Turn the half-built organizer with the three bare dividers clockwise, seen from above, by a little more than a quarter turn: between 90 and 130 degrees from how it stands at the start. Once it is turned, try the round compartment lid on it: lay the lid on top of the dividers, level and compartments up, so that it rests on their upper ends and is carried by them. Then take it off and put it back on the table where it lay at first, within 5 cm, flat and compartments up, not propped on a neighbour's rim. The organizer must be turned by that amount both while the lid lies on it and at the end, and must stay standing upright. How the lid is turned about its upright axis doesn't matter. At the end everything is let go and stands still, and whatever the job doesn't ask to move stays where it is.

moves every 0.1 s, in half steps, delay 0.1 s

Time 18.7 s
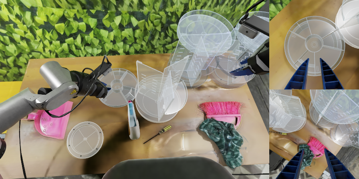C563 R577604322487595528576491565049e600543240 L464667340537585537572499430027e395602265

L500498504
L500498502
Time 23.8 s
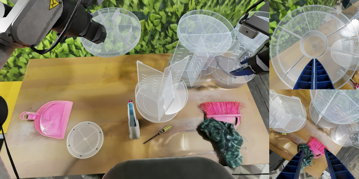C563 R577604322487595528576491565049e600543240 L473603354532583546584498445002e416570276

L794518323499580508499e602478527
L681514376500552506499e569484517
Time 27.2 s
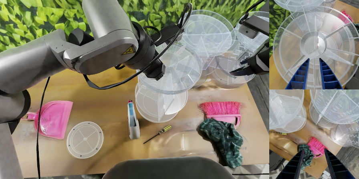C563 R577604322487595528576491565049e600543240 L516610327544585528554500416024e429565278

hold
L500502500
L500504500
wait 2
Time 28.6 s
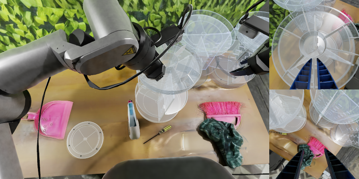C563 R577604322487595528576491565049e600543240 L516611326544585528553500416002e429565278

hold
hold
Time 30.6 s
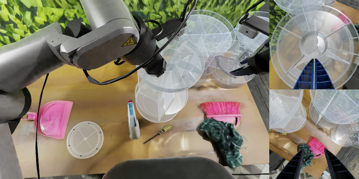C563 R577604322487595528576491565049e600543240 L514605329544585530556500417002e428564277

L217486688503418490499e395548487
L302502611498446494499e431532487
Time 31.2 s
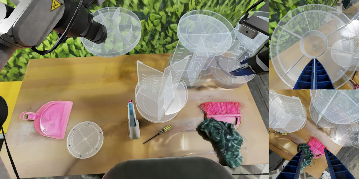C563 R577604322487595528576491565049e600543240 L469603356530583547586498448002e414570275

hold
hold
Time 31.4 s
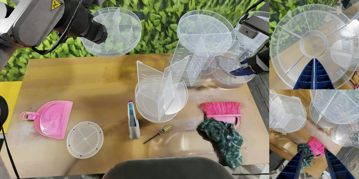C563 R577604322487595528576491565049e600543240 L469603356530583547586498448002e414570275

L500514502e496506502
L493548510500502502499e490524503
L481598517500504506499e480548505
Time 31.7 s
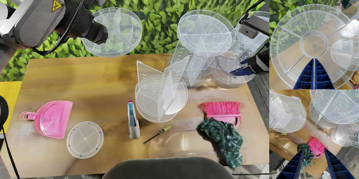C563 R577604322487595528576491565049e600543240 L470607357530583547585498447002e413573275

L471642516497506508499e472568504
L470674506497508510499e466584500
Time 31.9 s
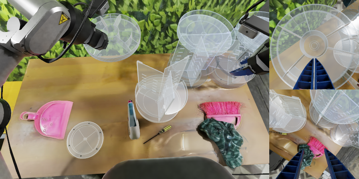C563 R577604322487595528576491565049e600543240 L467624359529584546583502445002e410581276

L471692488495512508499e462592492
L478696468494514506499e461594481
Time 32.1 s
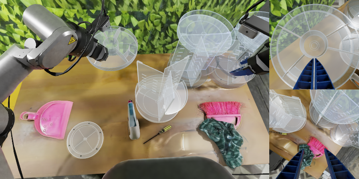C563 R577604322487595528576491565049e600543240 L465638359529584545581503441002e407588275

L481688453496514504499e462592473
L490668437496516502499e464584468
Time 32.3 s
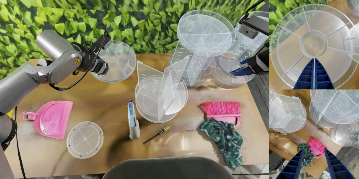C563 R577604322487595528576491565049e600543240 L464661353531585542577503436002e403599272

L492642433494514500499e470570466
L498606444496512498499e478552470
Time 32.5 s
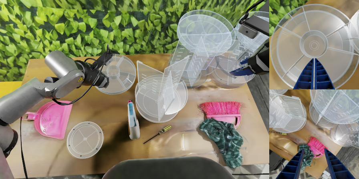C563 R577604322487595528576491565049e600543240 L463674347534586539573502432002e400606269

L499564462498506500499e485530481
L497526482e495512492
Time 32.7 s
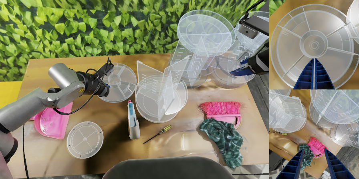C563 R577604322487595528576491565049e600543240 L463679344534586538572502431002e399608268

L498506496
hold
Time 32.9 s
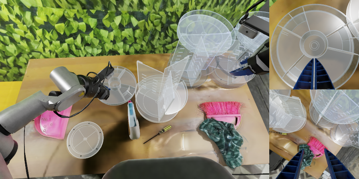C563 R577604322487595528576491565049e600543240 L463680343534586538572502431002e399608267

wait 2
L498504500
L500506500
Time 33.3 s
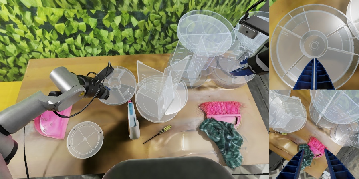C563 R577604322487595528576491565049e600543240 L463680343534586538572502431002e399609267

L500508500
L500508498
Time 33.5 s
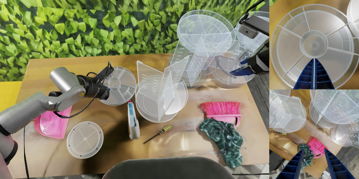C563 R577604322487595528576491565049e600543240 L463680344534586538572502431002e399609267

L500510498
L502510498
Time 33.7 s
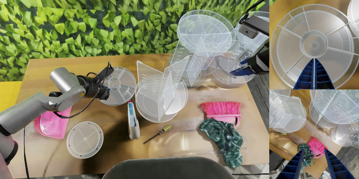C563 R577604322487595528576491565049e600543240 L463681344534586538572502431002e399609267

L502512498
L500510498
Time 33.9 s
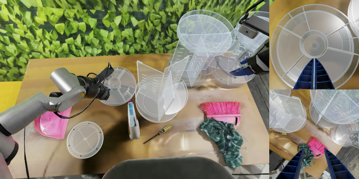C563 R577604322487595528576491565049e600543240 L463682344534586538572502431002e399609267

L500510498
L500506498
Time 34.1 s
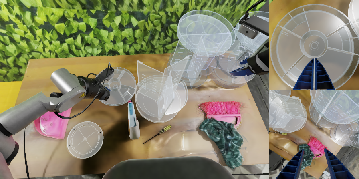C563 R577604322487595528576491565049e600543240 L463682344534586538572502431002e399610267

L500504498
hold
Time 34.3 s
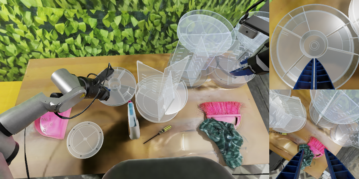C563 R577604322487595528576491565049e600543240 L463683343534586538572502431002e399610267

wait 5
L500502500500500498524
L500502500500500498524
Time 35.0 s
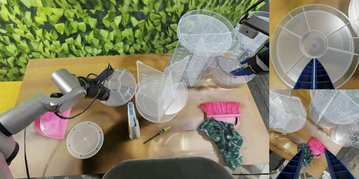C563 R577604322487595528576491565049e600543240 L463683343535586538572502431016e399610267

L500500498498500500516
hold
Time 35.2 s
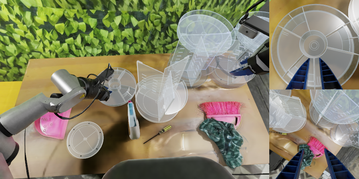C563 R577604322487595528576491565049e600543240 L463683343535586538572501431024e399610267

hold
hold
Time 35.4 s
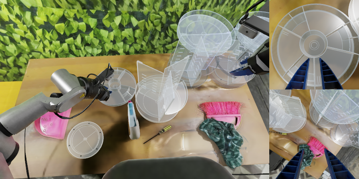C563 R577604322487595528576491565049e600543240 L463683343535586537572501431024e399609267

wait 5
L496458500e490480497
L487378491e473444490
L485354489e469436486
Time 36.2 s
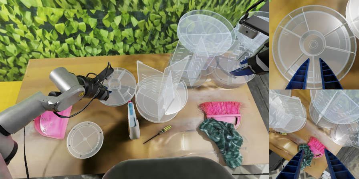C563 R577604322487595528576491565049e600543240 L462673341535587536572500431024e397605266

L492418495e483464491
L496484496
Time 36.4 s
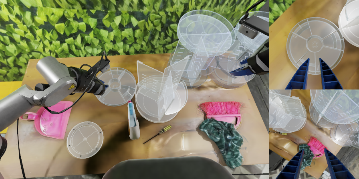C563 R577604322487595528576491565049e600543240 L461662341535586538572501431024e395601266

L496502498
hold
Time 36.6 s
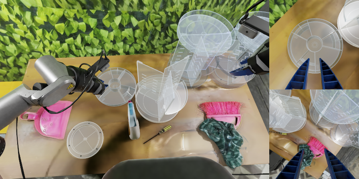C563 R577604322487595528576491565049e600543240 L461662341535586538572501431024e395601265

hold
hold
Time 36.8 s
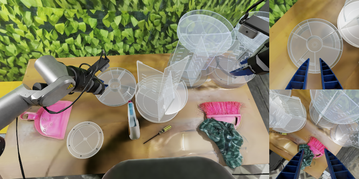C563 R577604322487595528576491565049e600543240 L461662341535586537572501431024e395601265

hold
hold
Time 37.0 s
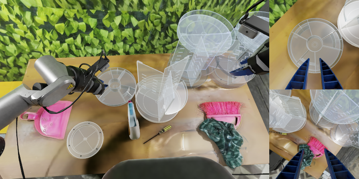C563 R577604322487595528576491565049e600543240 L461662341535586537572501431024e395601265

hold
hold
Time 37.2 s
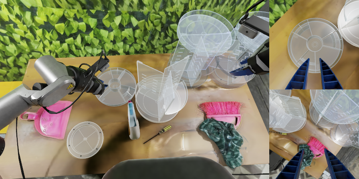C563 R577604322487595528576491565049e600543240 L461662341535586537572501431024e395601265

hold
hold
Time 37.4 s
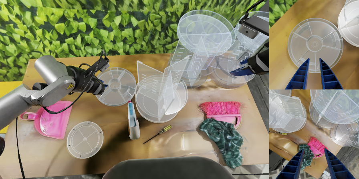C563 R577604322487595528576491565049e600543240 L461662341535586537572501431024e395601265

hold
hold
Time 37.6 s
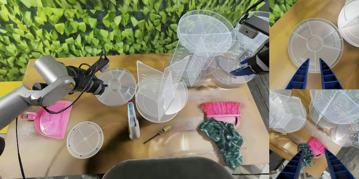C563 R577604322487595528576491565049e600543240 L461662341535586537572501431024e395601265

done
